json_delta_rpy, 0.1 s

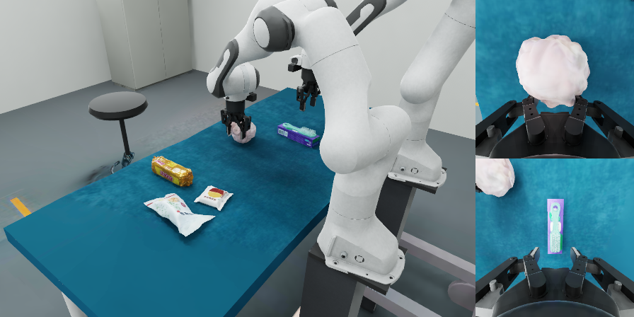R 377 -218 166, 1 0 -100, -13 -99 0, 60. L 586 -24 54, -1 -1 -100, -100 1 1, 60. Camera -198 980 712, 52 -68 -52, -79 -61 0

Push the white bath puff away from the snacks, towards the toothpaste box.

{"right": {"grip": 0.71}, "left": {"position": {"x": 0.2, "y": -15.0, "z": 0.1}}}
